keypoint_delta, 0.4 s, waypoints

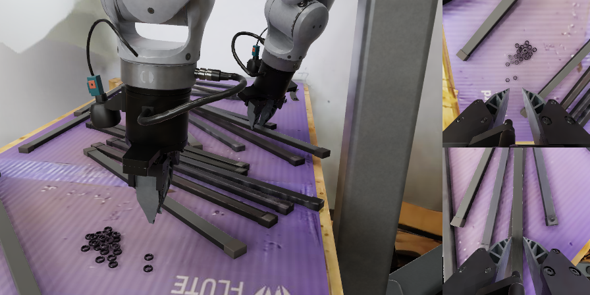R 77 277 854, -22 93 30, 80 -1 60, 20. L -72 247 431, -7 100 1, 15 0 99, 24. Camera 314, 0 36 93, 100 0 0

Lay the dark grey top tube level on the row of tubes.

R500481503514499511482499487 L500499499502500504501500495
